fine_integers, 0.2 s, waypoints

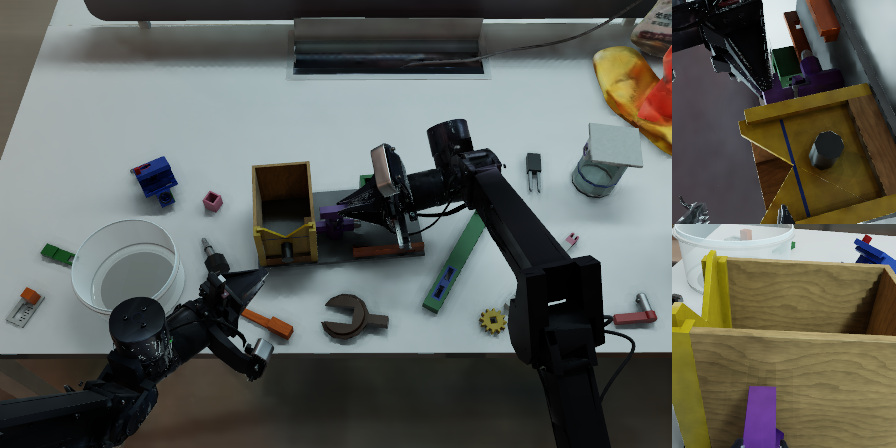R 485 14 80, -18 96 -22, 98 19 0, 12. L 339 128 117, 75 -63 -22, -9 23 -97, 25. Camera -4 -5 852, 51 4 -86, 6 -100 0
48500,1377,8008,-12134,-14624,-9690,1175,33946,12803,11679,-7623,19258,-14616,2481

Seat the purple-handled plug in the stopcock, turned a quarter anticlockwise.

48291,1628,7911,-12128,-14599,-9677,2948,33990,12850,11651,-7706,19208,-14622,2610
